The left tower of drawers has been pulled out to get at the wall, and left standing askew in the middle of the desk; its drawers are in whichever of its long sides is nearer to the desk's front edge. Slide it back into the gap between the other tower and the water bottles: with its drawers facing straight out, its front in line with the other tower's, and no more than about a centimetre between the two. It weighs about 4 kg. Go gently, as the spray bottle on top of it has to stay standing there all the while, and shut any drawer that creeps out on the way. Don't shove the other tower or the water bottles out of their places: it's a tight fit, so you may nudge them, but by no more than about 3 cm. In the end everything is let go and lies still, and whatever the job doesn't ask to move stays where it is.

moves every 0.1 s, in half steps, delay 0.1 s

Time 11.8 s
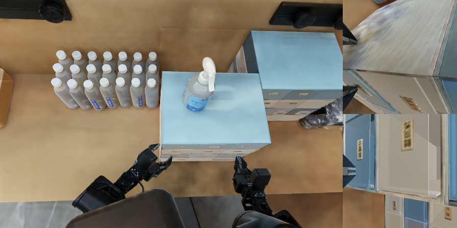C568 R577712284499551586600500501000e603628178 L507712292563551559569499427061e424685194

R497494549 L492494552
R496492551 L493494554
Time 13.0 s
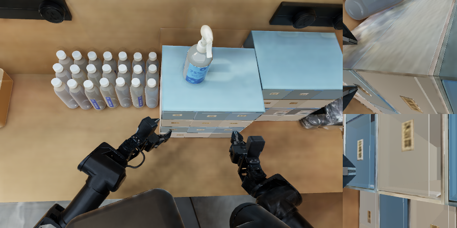C568 R576712310499551586600500501000e608643194 L507712318563551559569499427061e427682217

R501494554 L494494552
R501494550 L495494548
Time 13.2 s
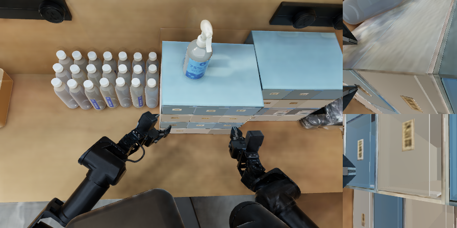C568 R577712315499551586600500501000e609645197 L507712322563551559569499427061e427681221

R499492548 L495496546
R498492537e496522522 L494496538e488482536
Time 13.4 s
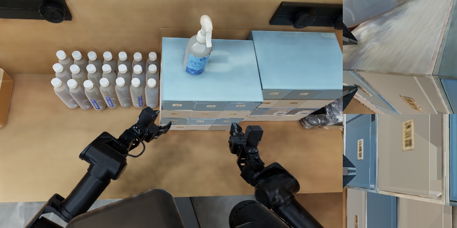C568 R577712319499551586600500501000e609647200 L507712326563551559569499427060e428680224

R498494529e494520515 L494496529e483482533
R500494516 L493496519
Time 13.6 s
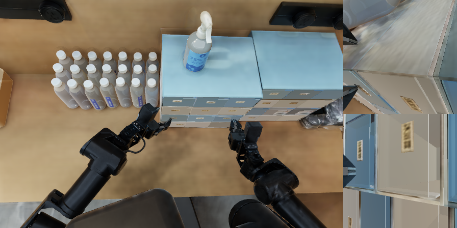C568 R577712321499551586600500501000e609648202 L508712328563551559569499428060e427679227

R499494510 L494496513
R498496506 L494496507
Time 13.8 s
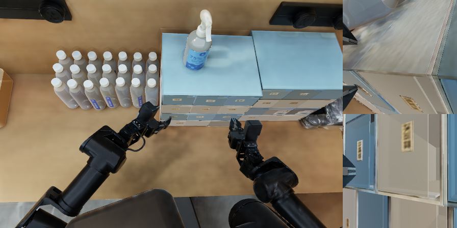C568 R577712322499550586600500501000e608649202 L507712329563551559569499427060e426678228

R498496506 L494496507
R499496504 L494496507
R499496504 L494496507
R501496504 L496496507
R501496504 L496496505
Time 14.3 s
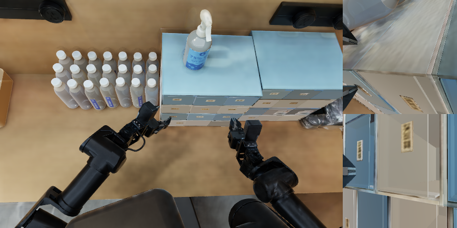C568 R577712322499550586600500501000e608649202 L507712329563551559569500428060e426678228

R501498504 L497498503
hold
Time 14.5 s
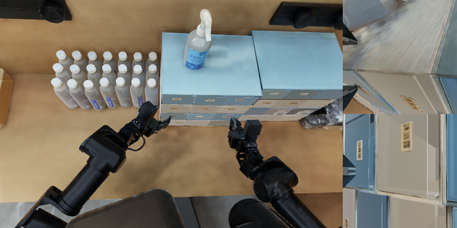C568 R576711322499550587600500501000e608649202 L507712330562551560569500428060e426678228

hold
hold
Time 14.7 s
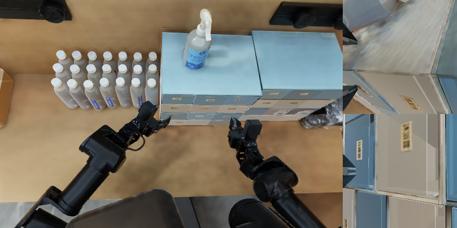C568 R577711322499550587600500501000e608649203 L507711330562550560569500428060e426678228

hold
R500500506 L499500504
R501500511 L499500510
R499500518 L500500515
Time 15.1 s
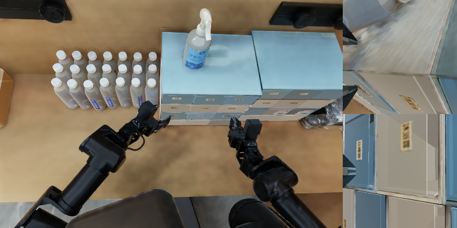C568 R577711323499550587600500501000e608650203 L507711331562550560569500428060e426677229

R498500520 L502500515
R498500520 L502502515e490486522
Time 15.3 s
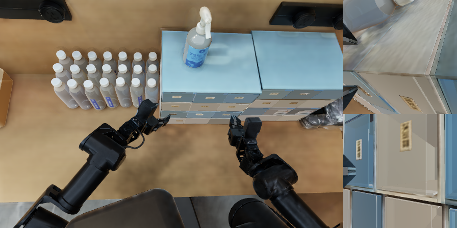C568 R577711325499550587600500501000e608650205 L506711333562550560570500428060e426677230

R499500518 L503502513e485484525
R498502516 L501502511
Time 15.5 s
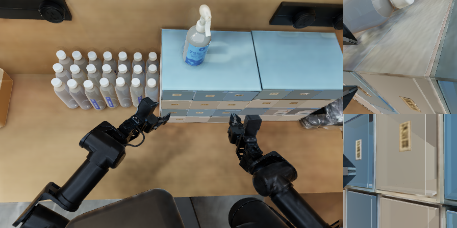C568 R577711327499549587600500501000e609651206 L506711334562550560570500428060e426675232

R497502512 L502502507
R496502507 L501502504
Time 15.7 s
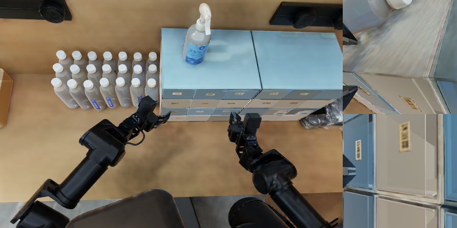C568 R577711328499550587600500501000e609652207 L507711335563550560569500428061e425675233

R500500500 L500500500
R500500500
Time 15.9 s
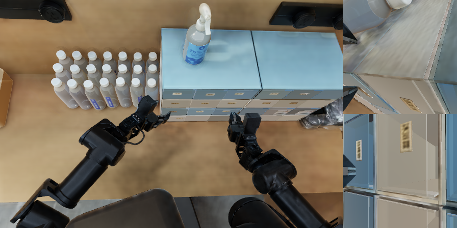C568 R577712328499550586600500501000e609652207 L507711335563550560569500428062e425675233

R501498490
R501498490
